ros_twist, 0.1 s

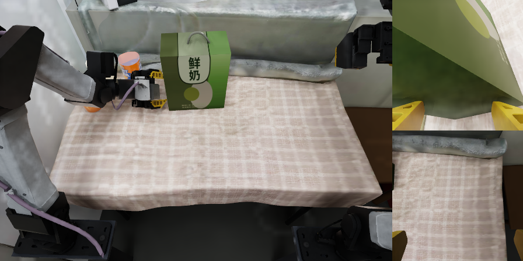R 280 -308 277, 59 4 -80, 3 -100 -3, 93. L 410 130 62, 38 -85 -35, -72 -4 -69, 58. Camera -90 6 560, 57 3 -82, 3 -100 -1

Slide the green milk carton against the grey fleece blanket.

right_twist: {linear: {x: 0.000, y: 0.000, z: 0.000}, angular: {x: 0.00, y: 0.00, z: 0.00}}
right_gripper: {position: 0.094}
left_twist: {linear: {x: -0.004, y: -0.039, z: -0.002}, angular: {x: -0.03, y: 0.01, z: -0.12}}
left_gripper: {position: 0.059}
